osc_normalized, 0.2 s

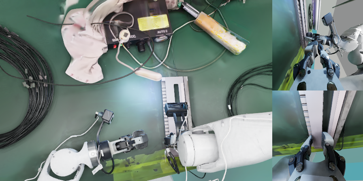R 193 -258 25, 9 -2 -100, -21 -98 0, 28. L 226 -149 89, 1 -100 0, 9 0 100, 0. Camera 289 -50 853, 12 -15 -98, -27 -96 11

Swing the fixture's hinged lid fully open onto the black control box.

[-0.005, 0.000, 0.017, 0.002, 0.022, 0.000, 1.00, 0.000, 0.000, 0.000, 0.000, 0.000, 0.000, 1.00]
